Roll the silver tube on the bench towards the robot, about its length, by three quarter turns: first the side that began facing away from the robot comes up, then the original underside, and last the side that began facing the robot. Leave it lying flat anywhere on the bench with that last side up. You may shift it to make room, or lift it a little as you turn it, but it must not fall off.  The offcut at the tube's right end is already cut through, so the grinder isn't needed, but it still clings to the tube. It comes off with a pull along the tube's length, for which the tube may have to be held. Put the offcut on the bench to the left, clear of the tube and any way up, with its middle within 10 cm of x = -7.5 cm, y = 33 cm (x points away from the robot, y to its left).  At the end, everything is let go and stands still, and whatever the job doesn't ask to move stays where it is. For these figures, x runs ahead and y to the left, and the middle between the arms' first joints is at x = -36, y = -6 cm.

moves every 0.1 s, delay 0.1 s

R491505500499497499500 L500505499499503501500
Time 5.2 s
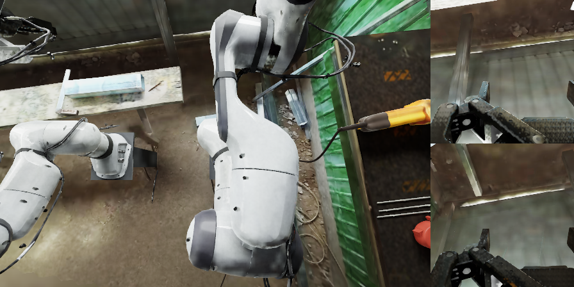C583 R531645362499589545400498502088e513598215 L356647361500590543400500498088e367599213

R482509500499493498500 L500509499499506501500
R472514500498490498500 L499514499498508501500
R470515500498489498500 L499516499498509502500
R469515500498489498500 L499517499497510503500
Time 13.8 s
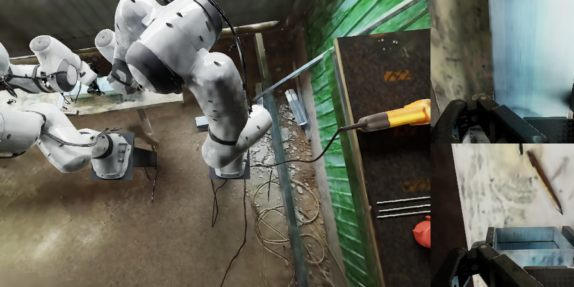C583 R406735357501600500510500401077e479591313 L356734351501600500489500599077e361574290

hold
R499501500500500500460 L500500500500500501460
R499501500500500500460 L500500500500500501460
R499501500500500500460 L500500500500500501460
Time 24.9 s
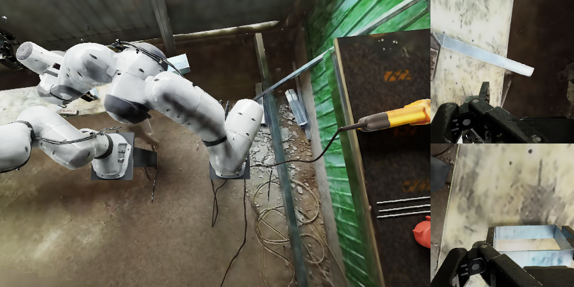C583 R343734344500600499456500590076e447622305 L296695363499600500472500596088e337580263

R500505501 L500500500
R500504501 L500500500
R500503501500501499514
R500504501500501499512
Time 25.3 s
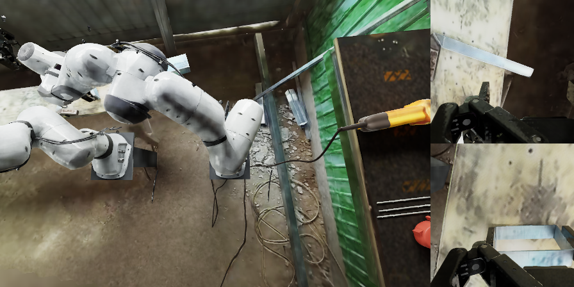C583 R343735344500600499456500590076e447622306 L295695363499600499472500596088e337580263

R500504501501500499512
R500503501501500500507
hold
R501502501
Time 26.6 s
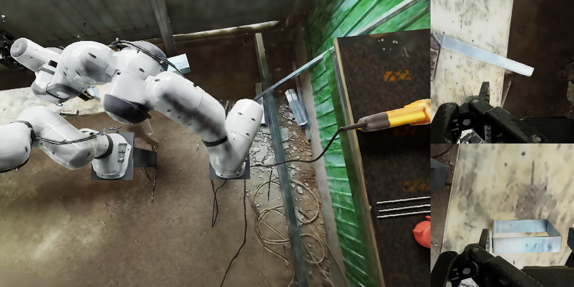C583 R343727344499600499458500591088e449618305 L296695363499600499472500596088e337580263

R534466509488508504500
R539473510486510506500
R537482509487509506500
R531484507490507505500
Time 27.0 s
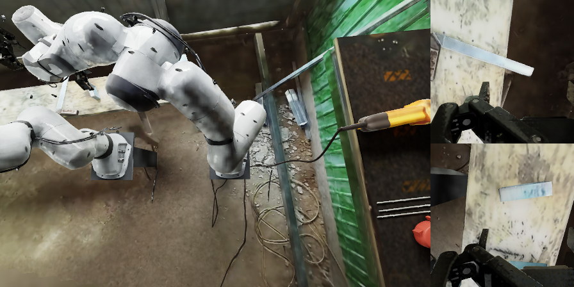C583 R357712349492598484470513594088e461604309 L296695363499600499473500596088e337580263

R527489504491507504500
R529492506491507505500
R533495508490507505500
R533497508490508505500
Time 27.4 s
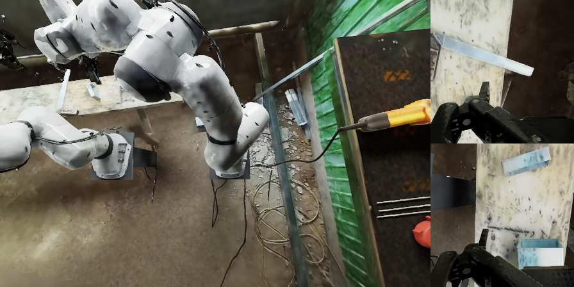C583 R369707353483595472480524595088e471595311 L296695363499600499472500596088e337580263

R531499507490507505500
R531499507491507505500
R531499508490507505500
R531498508490507505500
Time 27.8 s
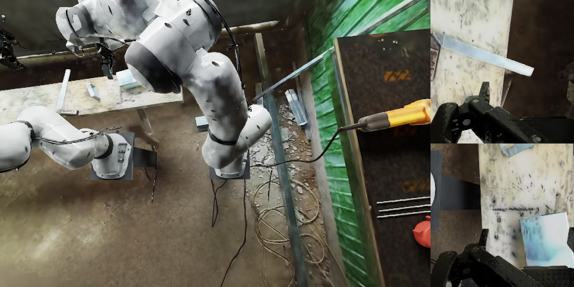C583 R383707357473588462489536592088e480591313 L296695363499600499473500596088e337580263

R531498508490507505500
R531498507491507505500
R531498507491507505500
R531498508490508505500
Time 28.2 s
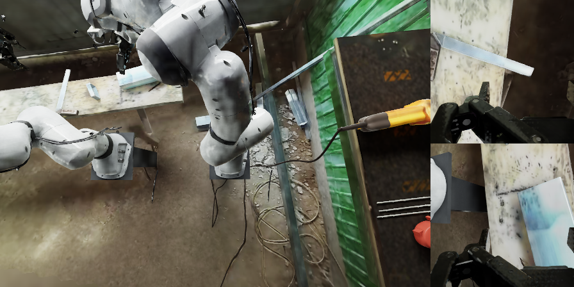C583 R396707361463580454497549587088e487589316 L296695363499600499472500596088e337580263

R531499509490508505500
R531499509491507505500
R531498508491507505500
R531497508490507505500
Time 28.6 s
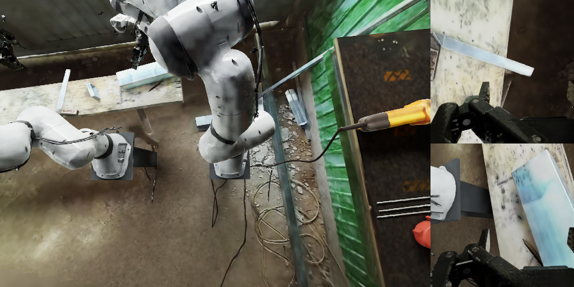C583 R410707365452571448504560580088e493588319 L296695363499600499473500596088e337580263

R531498509490507505500
R530499509491507505500
R529499509491507505500
R531498509490507505500
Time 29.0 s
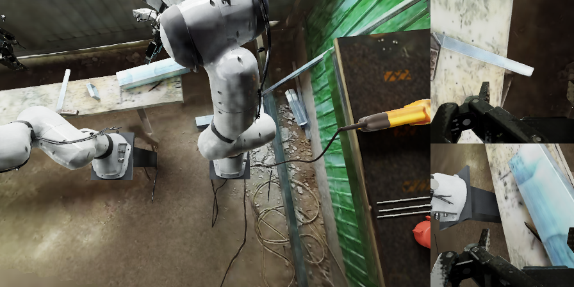C583 R424706369441560446508571570088e499589322 L296695363499600499473500596088e337580263

R531498510490507505500
R531499511491507505500
R529499511491507505500
R530498511491508505500
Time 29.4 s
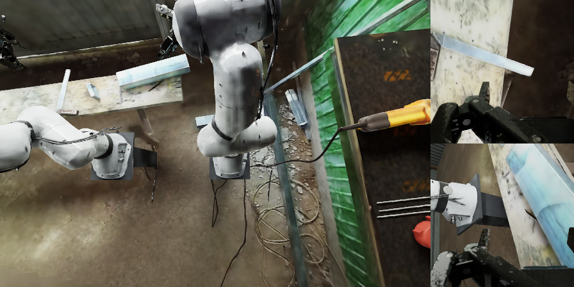C583 R437706373432548445511581558088e505591327 L296695363499600499473500596088e337580263

R531498511490508505500
R531498510490507505500
R530498511491507505500
R530499512491507505500
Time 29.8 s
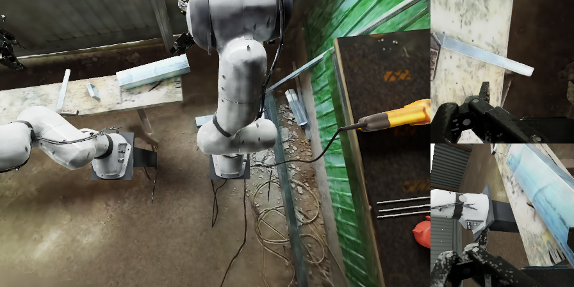C583 R451706378422536448511589544088e512594331 L296695363499600499473500596088e337580263

R531499511490507505500
R531501512490507505500
R528507511491507505500
R527511511491508505500
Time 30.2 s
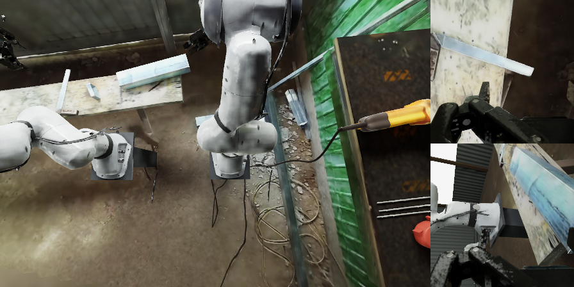C583 R464706382415524454510595530088e519600337 L296695363499600499473500596088e337580263

R521520509490508505500
R516526507490507505500
R505531504491506505500
R499527503493506504500
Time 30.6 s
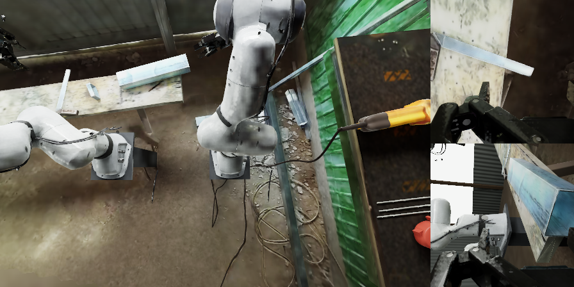C583 R473716385408512462507599515088e526610343 L296695363499600499473500596088e337580263

R498518502495505503500
R499513502496504503500
R498512502496503502500
R497513501496503502500
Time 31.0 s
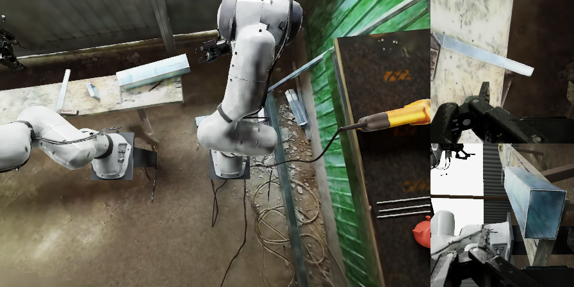C583 R472724385406506468504600507088e528618348 L296695363499600499473500596088e337580263

R497510501497502502500
R498507502498502502500
R499506502
R499504501499501501500
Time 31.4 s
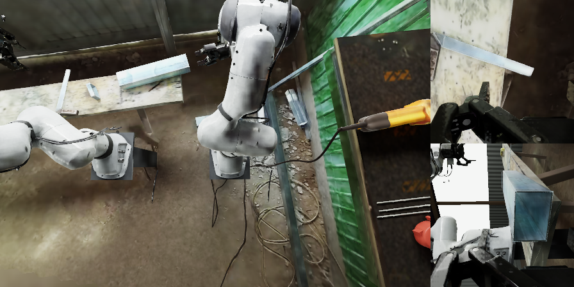C583 R472728385405503470502600503088e529622349 L296695363499600499473500596088e337580263

R499504502499501501500
R498505501498502501500
R498507501498502502500
R499504501
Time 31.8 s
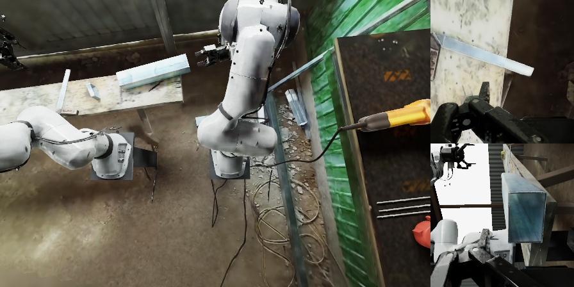C583 R471731385404501472501600500088e529624350 L296695363499600499473500596088e337580263

hold
R500498502
R500498500
hold
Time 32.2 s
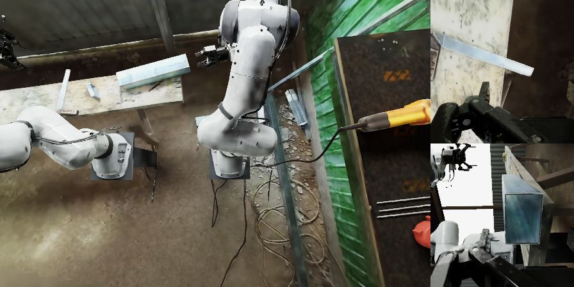C583 R471731385404500473500600500088e530625351 L296695363499600499473500596088e337580263

hold
R492499498
R484499496
R476500495
R476501495
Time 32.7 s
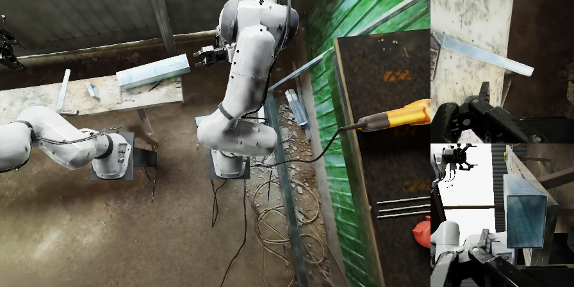C583 R467731384404499473499600500088e529625351 L296695363499600499473500596088e337580263

R483501496
R488501497
R490500498
R489500498
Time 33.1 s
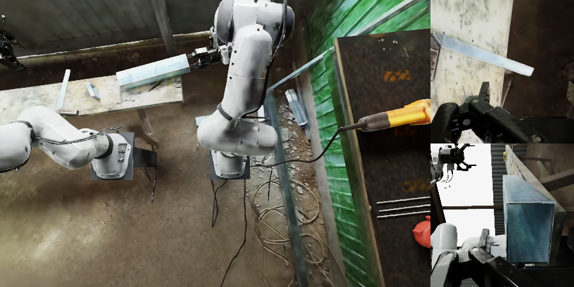C583 R460731382404499473499600500088e525624351 L296695363499600499472500596088e337580263

R490500498
R492500498
R494500499
R493500499
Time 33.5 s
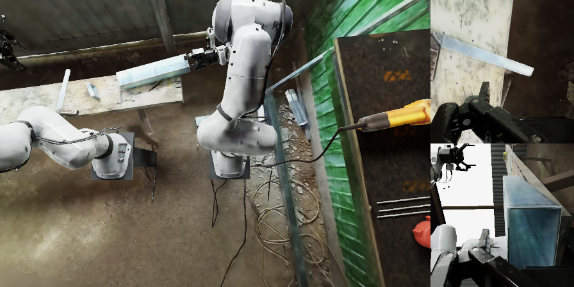C583 R457731381404500473500600500088e524623351 L296695363499600499472500596088e337580263

R493500499
R494501498500499499460
R497501499500500500460
R499500500500500500460
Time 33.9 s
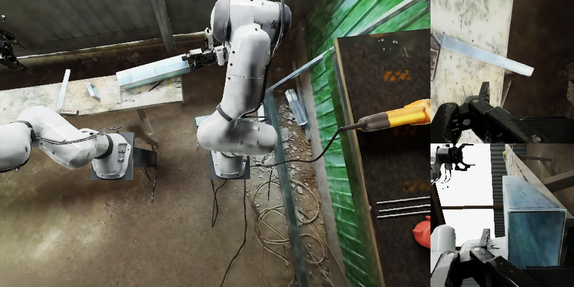C583 R454731381404500472500600500082e523623351 L296695363499600499472500596088e337580263

R499500501500500500460
R499500501500500500460
R499500501500500500460
R499500500500500500460
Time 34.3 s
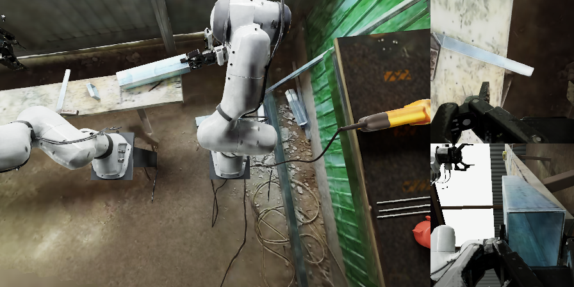C583 R454731381404500472500600500052e523623351 L296695363499600499472500596088e337580263

R499500500500500500460
R499496500506500502460
R499493500511500503490
R500489500516500504490
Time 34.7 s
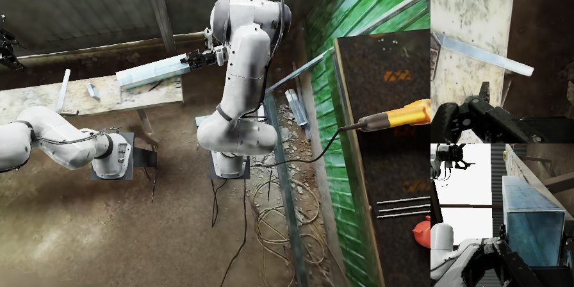C583 R454731381404500472498600505052e523622350 L296695363499600499472500596088e337580263

R500487500519500504490
R500488500519500505490
R500490500519500505490
R501492501519500505490
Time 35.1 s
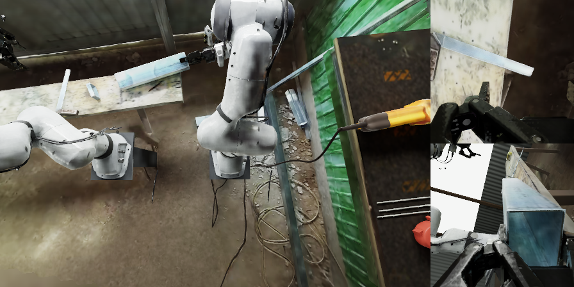C583 R454727381404501472492594532052e523618348 L296695363499600499472500596088e337580263

R501493501519500504490
R500494502519500504490
R500495502519500504490
R501497502519500505490
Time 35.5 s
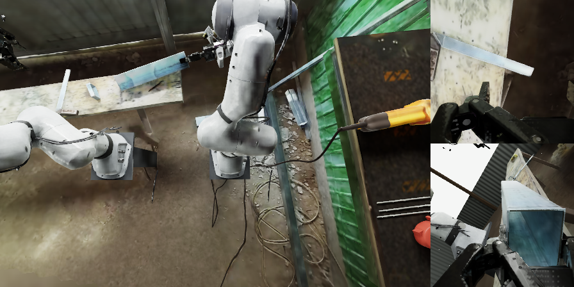C583 R454724381404502472485581557052e524616347 L296695363499600499472500596088e337580263

R501497503519500505490
R500498504519501505490
R500499504519501505490
R500499503519500505490
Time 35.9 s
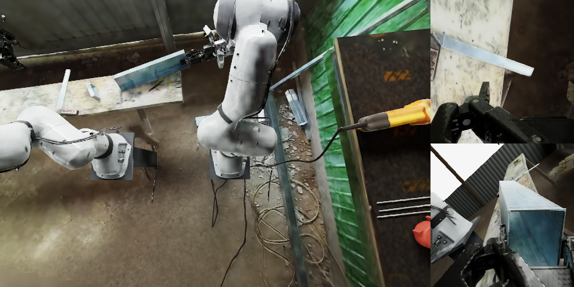C583 R454723381404502472479560577052e525615347 L296695363499600499472500596088e337580263

R500500503519500505490
R500500503519500505490
R499501504518500505490
R500502503518500505490
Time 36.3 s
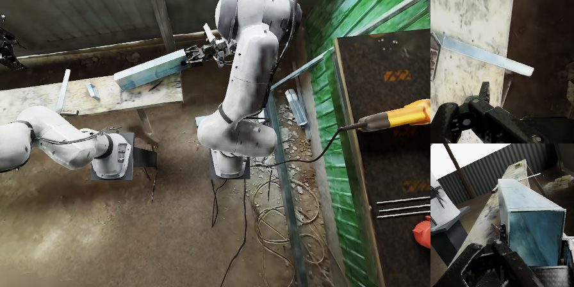C583 R454723382404503471474535590052e526615346 L296695363499600499472500596088e337580263

R500503504519500505490
R500504504519501506490
R500503504518500506490
R499500503518500506490
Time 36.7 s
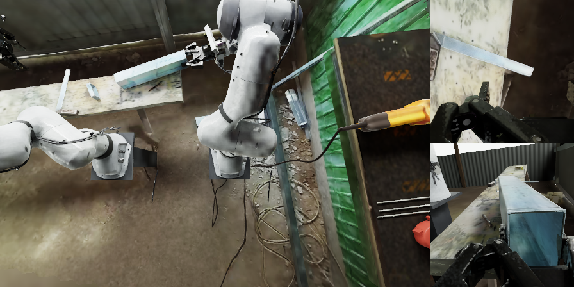C583 R454724382404503472472506596052e528616347 L296695363499600499472500596088e337580263

R499496504519500506490
R499494504519500506490
R500495503518500505490
R501495501518500505490
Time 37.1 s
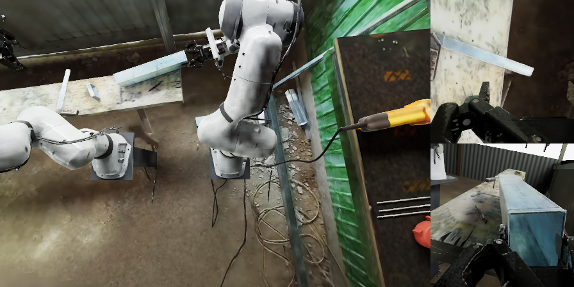C583 R454724383404503471471477593052e529616347 L296695363499600499472500596088e337580263

R500495502519500506490
R500495501519500506490
R500497502518500506490
R500497501518500506490
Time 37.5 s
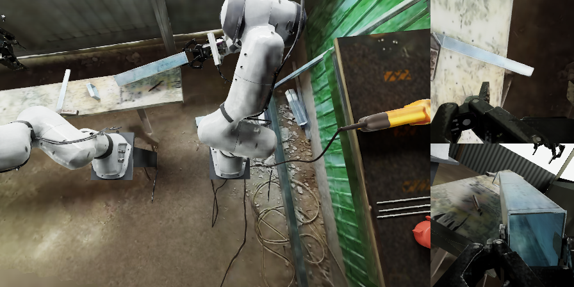C583 R454723383404504471473450582052e530615346 L296695363499600499472500596088e337580263

R500497501519500507490
R499498501519500507490
R499499501518500506490
R499500502518500506490
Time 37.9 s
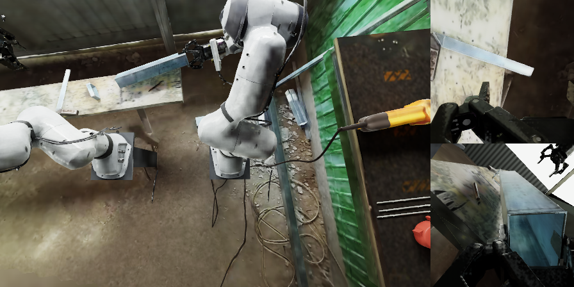C583 R454724383404504472478427565052e531616346 L296695363499600499472500596088e337580263

R500500502518500506490
R500501501518500507490
R500501501518500507490
R499501502518500506490
